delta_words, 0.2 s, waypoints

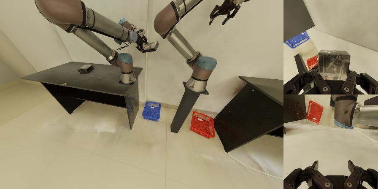R 578 -42 824, 8 87 48, -99 -1 17, 88. L 53 142 958, 72 66 18, 44 -65 62, 72. Camera 1112, 0 62 78, 100 0 0

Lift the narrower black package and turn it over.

R left 7 up 3 away 22 tipaway 6 ccw 18 tipleft 5 L right 64 up 40 near 12 tipaway 17 cw 16 tipright 4 close 40
